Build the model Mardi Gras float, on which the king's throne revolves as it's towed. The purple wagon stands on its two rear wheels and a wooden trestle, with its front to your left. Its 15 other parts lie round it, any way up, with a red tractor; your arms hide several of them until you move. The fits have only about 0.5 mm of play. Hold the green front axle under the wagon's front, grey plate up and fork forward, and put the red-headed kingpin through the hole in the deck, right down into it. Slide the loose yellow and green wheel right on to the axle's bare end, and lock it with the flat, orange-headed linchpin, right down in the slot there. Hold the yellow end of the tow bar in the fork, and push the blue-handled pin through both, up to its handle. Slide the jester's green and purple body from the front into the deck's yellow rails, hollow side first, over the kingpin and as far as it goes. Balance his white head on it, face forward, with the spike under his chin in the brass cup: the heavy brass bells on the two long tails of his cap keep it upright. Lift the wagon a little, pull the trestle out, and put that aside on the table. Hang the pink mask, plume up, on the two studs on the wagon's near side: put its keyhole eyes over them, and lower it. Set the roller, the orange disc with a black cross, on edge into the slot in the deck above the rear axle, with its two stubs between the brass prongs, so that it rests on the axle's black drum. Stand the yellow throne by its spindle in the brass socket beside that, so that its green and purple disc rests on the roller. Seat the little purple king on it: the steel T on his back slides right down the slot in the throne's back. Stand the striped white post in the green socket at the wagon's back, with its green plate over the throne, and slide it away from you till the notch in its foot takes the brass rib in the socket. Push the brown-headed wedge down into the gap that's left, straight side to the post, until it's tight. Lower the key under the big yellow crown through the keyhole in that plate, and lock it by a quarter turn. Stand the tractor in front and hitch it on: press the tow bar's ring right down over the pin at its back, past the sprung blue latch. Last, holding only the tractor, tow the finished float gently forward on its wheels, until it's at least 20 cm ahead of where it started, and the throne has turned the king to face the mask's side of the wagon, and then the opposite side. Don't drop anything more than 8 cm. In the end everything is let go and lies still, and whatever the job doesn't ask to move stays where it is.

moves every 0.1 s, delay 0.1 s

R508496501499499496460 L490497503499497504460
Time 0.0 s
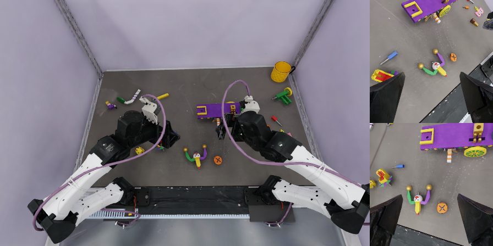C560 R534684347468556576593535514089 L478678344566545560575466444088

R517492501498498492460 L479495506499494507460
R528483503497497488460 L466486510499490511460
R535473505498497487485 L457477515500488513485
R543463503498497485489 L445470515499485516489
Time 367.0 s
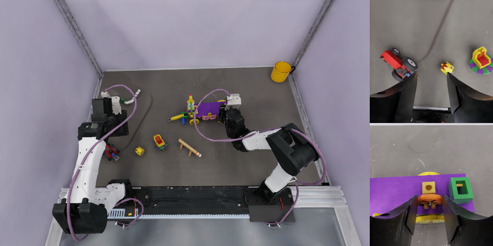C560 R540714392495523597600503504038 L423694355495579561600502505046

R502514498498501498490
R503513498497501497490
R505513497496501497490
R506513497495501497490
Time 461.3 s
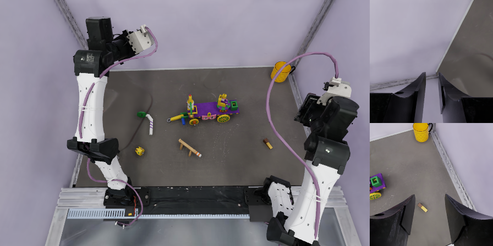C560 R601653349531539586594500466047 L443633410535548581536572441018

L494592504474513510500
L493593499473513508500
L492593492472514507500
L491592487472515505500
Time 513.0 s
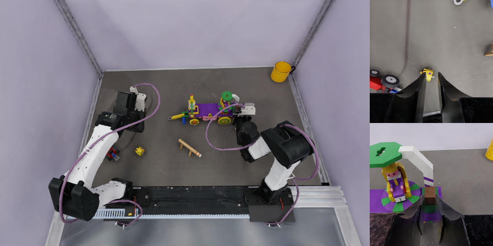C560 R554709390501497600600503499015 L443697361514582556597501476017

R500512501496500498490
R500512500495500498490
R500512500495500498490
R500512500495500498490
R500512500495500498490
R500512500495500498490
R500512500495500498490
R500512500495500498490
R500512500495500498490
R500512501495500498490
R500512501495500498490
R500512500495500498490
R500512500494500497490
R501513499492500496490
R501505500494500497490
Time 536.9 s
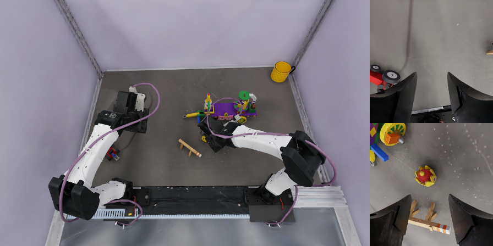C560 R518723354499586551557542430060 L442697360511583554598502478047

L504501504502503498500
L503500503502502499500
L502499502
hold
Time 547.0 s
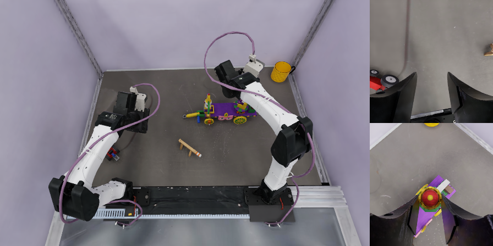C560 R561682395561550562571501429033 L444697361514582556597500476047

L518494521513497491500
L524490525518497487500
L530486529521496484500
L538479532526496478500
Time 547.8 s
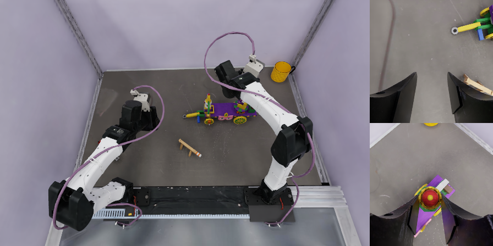C560 R561682395561551561571501429033 L458697369530555578595479478047

L545458503526502465500
L533462500520502471500
L525468497515502477500
L517476496511502484500
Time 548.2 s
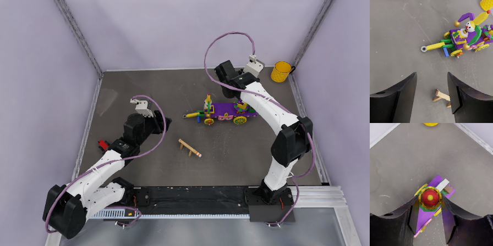C560 R561682395561551561571501429033 L470693367544529585586459469047

L512484495507502489500
L508488498505501493500
L506490500504500495500
L505491501503500496500
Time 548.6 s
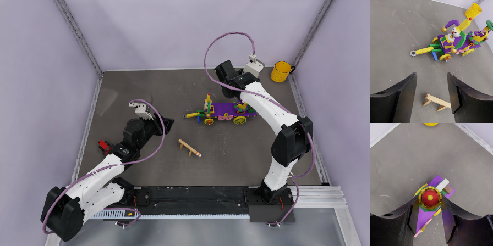C560 R561683395561551561571501429033 L473690366548520585581453466047

L504492502503500497500
L503493502503500498500
L503493502503500498500
L503495501
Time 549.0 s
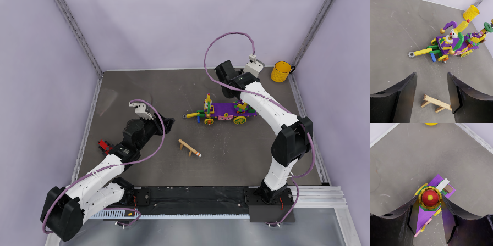C560 R561683395560551561571501429033 L474689366548519586580452465047

L502497501
hold
hold
hold
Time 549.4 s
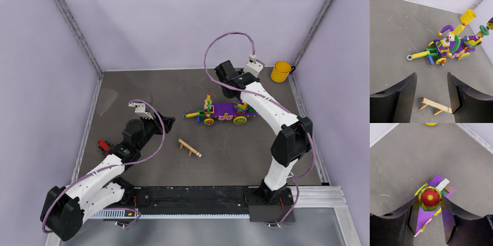C560 R561683395560551561571501429033 L474688366548516586580451464047

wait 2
R500500501
R499501502
R499502502
R499503502
R500503501
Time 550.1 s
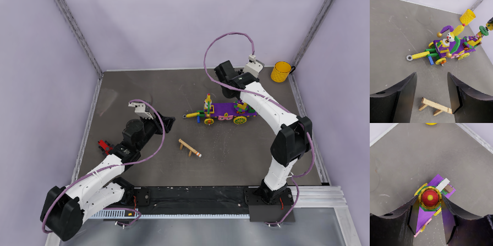C560 R561683395561551561571500429033 L475687366548515586579451464047

R500503501
R500503501
R500503501
R500503500
R500503500
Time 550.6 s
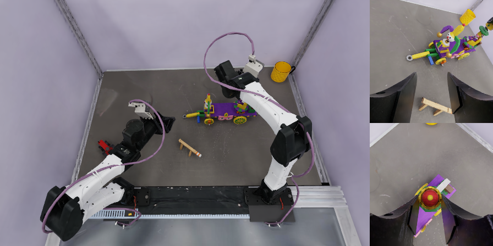C560 R561683395561551561571501429033 L475687366548515586579451464047

R500503500
hold
hold
hold
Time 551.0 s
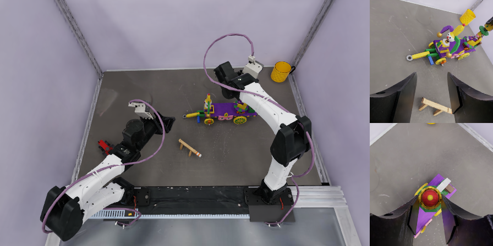C560 R560685395561551561571500429033 L475687366548515586579451464047

R500498499
R501498499
R501498499
R501498499
R501498499
R500498499
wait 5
R500499498
R500499498
R500499497
R500499497
R500499497
R500500498
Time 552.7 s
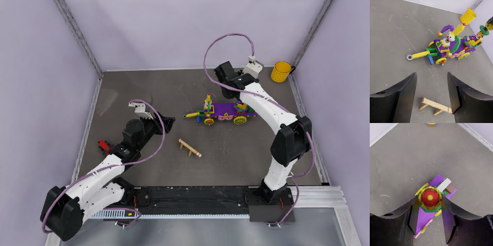C560 R561684395560551561571501429033 L474688366548516586580451464047

R500501498
R500501498
hold
hold
hold
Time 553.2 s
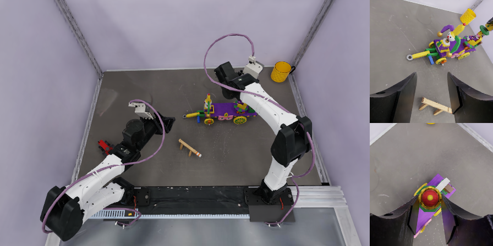C560 R561685395561551561571500429033 L474688366548516586580451464047

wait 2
R500500501
R499501501
R499501502
R499502502
R499503502
R499504502
R499505502
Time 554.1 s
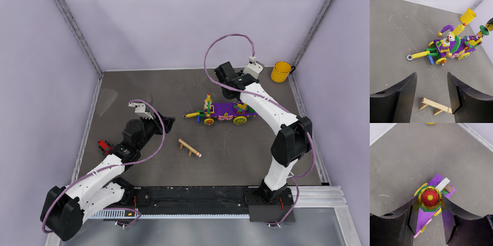C560 R561685395561551561570501429033 L474688366548516586580451464047

R499504502
R499504502
R499505502
R499505502
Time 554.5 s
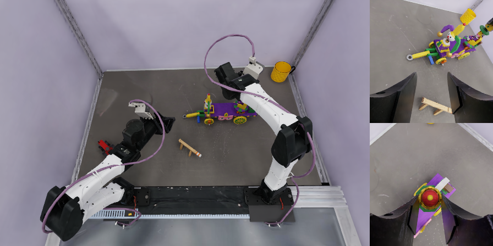C560 R561685395561551561570501429033 L474688366548516586580451464047

R499505502
R499505502
R499505502
R499505502
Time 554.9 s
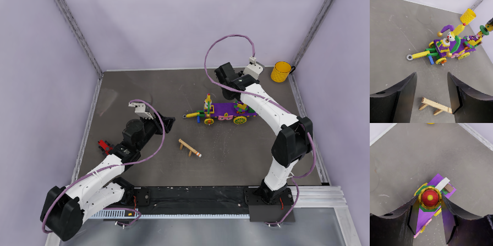C560 R561685395561551561570502429033 L474688366548516586580451464047

R499505502
R499505502
R498505501
R499505501
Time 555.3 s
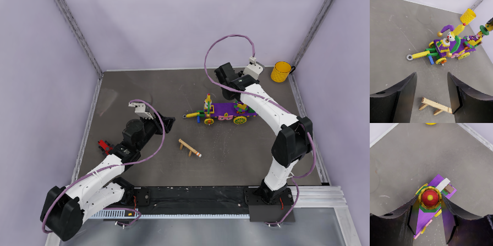C560 R561685395561550561570502429033 L474688366548516586580451464047

R499505501
R498505501
R499505501
R499504501
R498504501
R499504500
R499504500
R499504500
R499504500
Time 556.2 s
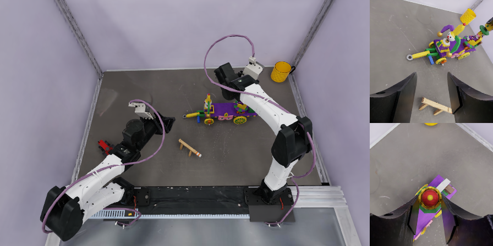C560 R561685395561550562570502429033 L474688366548516586580451464047

R499504500
R499504500
R499504499
R499502499
R499501499499499501490
R499500499
R499499499
R498499499
R498499499
R497499499
R497499498
R497499498
R497499498
R497500498
R497499499
R497499499
R497499499
R497499499
R498499499
